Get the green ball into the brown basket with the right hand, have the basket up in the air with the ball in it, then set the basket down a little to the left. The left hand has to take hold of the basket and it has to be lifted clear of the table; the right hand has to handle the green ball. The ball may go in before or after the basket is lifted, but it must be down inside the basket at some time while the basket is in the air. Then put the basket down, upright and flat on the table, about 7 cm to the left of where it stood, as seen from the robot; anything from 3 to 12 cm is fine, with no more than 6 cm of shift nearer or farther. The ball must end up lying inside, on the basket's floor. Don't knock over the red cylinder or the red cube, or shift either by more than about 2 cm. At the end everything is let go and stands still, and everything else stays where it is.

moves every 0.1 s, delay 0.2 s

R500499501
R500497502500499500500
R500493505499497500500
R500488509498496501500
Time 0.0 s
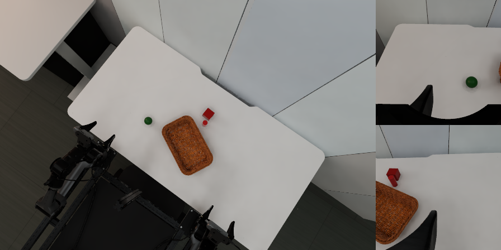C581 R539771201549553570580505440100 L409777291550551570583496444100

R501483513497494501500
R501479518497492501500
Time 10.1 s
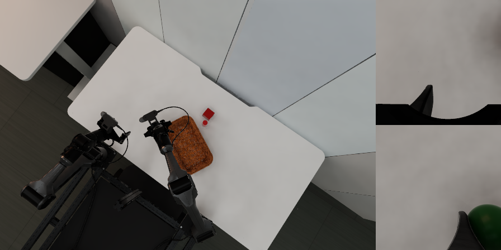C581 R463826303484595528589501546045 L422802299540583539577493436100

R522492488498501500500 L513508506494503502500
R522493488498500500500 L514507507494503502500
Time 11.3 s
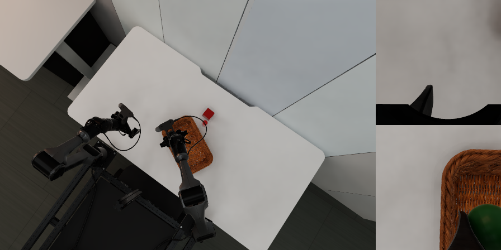C581 R484824289488597519589502546045 L434814304534593513571484432100

R528499484498501500500 L524507504491506500500
R530500483 L526507503491507499500
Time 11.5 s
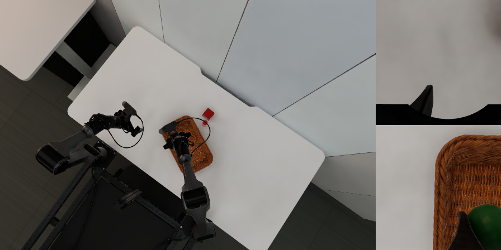C581 R488824286489598517589502546045 L437815305533594509570482431100

R531500483498501499500 L527506502491507499500
R532499482498500499500 L530505503491508498500
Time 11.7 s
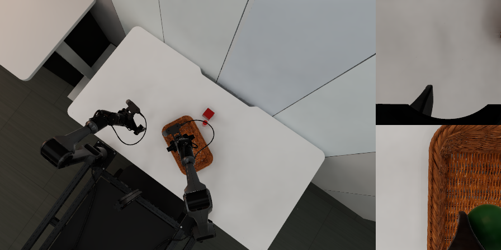C581 R493824283489598516589502546045 L440816306533594504568479430100

R532499482 L532504503491508497500
R527499485499500500500 L534503503491509496500
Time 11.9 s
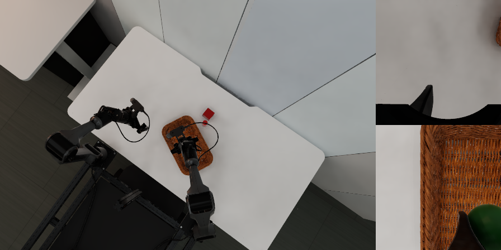C581 R498824279490599514589502546045 L444817308533594499566476428100

R522500488499500500500 L535502502491509496500
R512499495 L535500503491509495500
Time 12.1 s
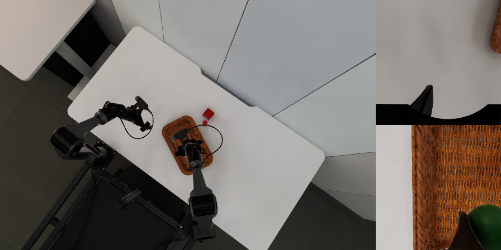C581 R503824276491599512589502546045 L449818309535594494562472427100

R506499498 L536499503492509494500
R503499500 L536497503493509493500
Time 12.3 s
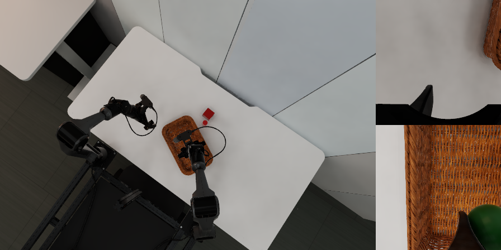C581 R506824274491599511588503547045 L455819311536593489559468426100

R502499500 L536497503493509493500
R502499500 L525497500495507494500
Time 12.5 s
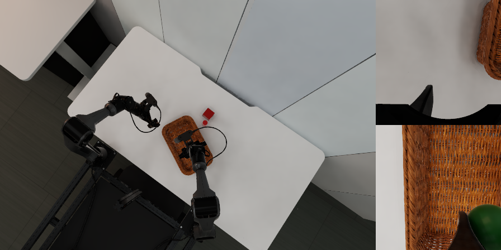C581 R506824274491599511588503547045 L460819312538591484555464425100

R502499500 L522497500496506495500
R502499500 L521497500497505495500
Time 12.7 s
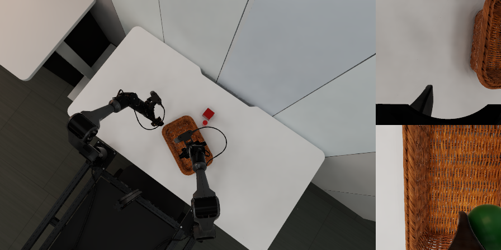C581 R506824274491599511588503547045 L465819314541589480550460424100

L522496501497505495500
L518497500497504495500
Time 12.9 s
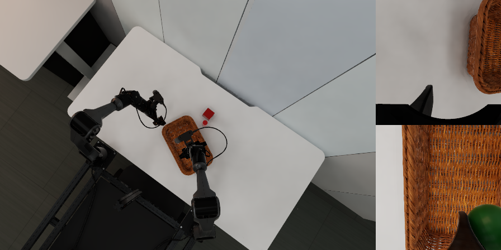C581 R507824274491599511588503547045 L468819314542588477547458423100

L515497499497504496500
L513497498497504497500
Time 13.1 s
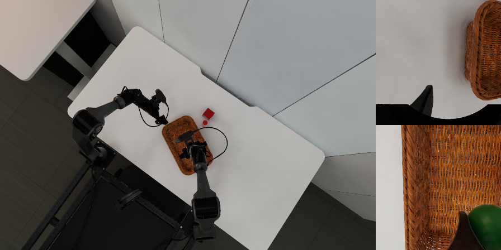C581 R507824274491599512589503546045 L471819315544587476545456422100

L512497499498504497500
L512497499498503497500
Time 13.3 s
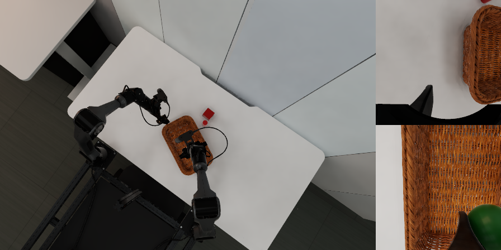C581 R507824274490599512589503546045 L472819316545586475543455422100

L512497498498503496500
L512497498498503496500
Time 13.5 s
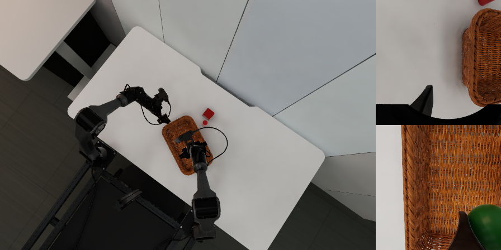C581 R507824274490599512589503546045 L474818317545585474542454422100

L510497497498503497500
L507497496499502498500
